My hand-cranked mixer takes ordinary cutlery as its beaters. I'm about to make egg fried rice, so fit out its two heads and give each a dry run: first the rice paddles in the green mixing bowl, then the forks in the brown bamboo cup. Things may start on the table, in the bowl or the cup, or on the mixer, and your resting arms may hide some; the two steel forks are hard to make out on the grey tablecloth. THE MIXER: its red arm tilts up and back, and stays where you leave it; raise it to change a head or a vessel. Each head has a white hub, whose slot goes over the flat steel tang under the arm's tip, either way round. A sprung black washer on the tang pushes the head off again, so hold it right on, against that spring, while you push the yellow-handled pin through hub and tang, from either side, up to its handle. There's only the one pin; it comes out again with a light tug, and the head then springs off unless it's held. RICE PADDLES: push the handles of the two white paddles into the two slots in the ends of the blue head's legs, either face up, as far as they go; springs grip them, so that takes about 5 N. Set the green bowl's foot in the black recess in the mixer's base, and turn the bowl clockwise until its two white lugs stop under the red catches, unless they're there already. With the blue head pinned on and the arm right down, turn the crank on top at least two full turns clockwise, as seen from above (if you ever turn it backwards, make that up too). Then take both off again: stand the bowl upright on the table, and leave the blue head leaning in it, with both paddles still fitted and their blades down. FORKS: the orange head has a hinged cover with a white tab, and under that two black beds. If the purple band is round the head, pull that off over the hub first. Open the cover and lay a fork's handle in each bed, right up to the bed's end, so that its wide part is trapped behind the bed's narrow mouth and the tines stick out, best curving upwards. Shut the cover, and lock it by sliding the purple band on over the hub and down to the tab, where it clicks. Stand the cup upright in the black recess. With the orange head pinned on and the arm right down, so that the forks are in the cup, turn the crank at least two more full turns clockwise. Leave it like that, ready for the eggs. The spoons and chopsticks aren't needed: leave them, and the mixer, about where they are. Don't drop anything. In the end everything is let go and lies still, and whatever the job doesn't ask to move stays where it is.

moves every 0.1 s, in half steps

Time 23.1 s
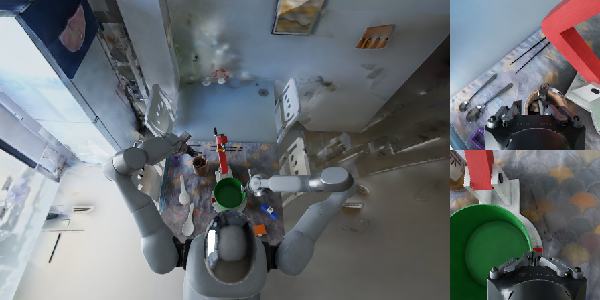C560 R537838369485596525598511517003e619712332 L464816420534588533571499430031e413687334

R505502472500528500497 L519480487517504481500
R503502472498528500497e516536493 L517480487517504481500
R501502474498524500497e518542493 L519480487515504479500
R499502478498522502497 L515480487515502479500
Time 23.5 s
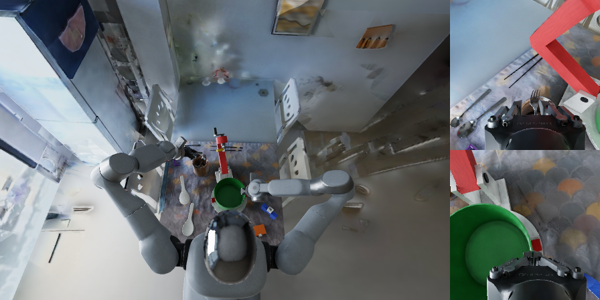C560 R538838365490596527599511498003e621717331 L468812418547578542569497428031e403688328

R499502486498512500529 L518478489517502479500
R500502492498504500529 L518480489517502479500
R500500498500500500524e512524493 L518480489517502481500
R500500500500500500508e514528491 L517482487517504481500
